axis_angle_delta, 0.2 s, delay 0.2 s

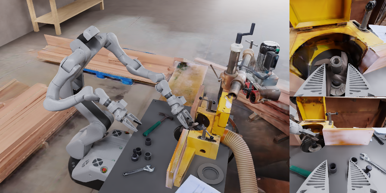R 462 -263 161, 83 -2 -56, -2 -100 0, 61. L 773 -47 100, 71 -23 -67, -31 -95 0, 64. Camera 955 -1459 1288, -29 77 -56, 94 35 0

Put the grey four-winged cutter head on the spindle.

right position: 0.0 0.0 0.0; rotation: 0.51 0.86 -0.09 0.1; gripper: 6.2
left position: -0.1 0.1 -3.1; rotation: 0.43 0.89 0.17 0.3; gripper: 2.3
